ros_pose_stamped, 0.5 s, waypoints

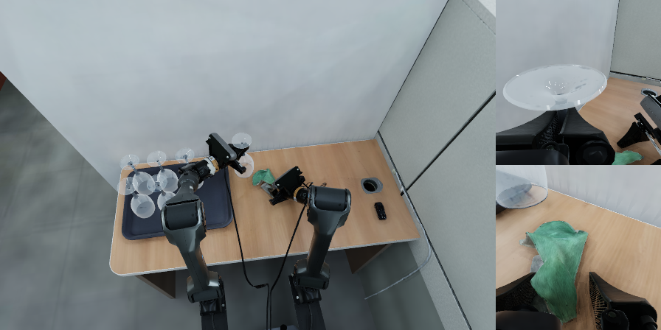R 371 -118 22, 65 44 -62, 55 -83 -1, 61. L 442 -7 200, 53 -83 -18, -84 -54 0, 7. Camera -173 26 1047, 54 -4 -84, -11 -99 -3
right_pose: {position: {x: 0.3705, y: -0.1180, z: 0.0220}, orientation: {x: -0.862, y: -0.259, z: -0.417, w: 0.129}}
right_gripper: {position: 0.0611}
left_pose: {position: {x: 0.4422, y: -0.0066, z: 0.2005}, orientation: {x: 0.674, y: -0.369, z: 0.562, w: 0.305}}
left_gripper: {position: 0.0067}

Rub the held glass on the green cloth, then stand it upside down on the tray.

right_pose: {position: {x: 0.3718, y: -0.1180, z: 0.0224}, orientation: {x: -0.863, y: -0.254, z: -0.418, w: 0.128}}
right_gripper: {position: 0.0000}
left_pose: {position: {x: 0.4420, y: -0.0067, z: 0.2005}, orientation: {x: 0.674, y: -0.369, z: 0.562, w: 0.305}}
left_gripper: {position: 0.0000}
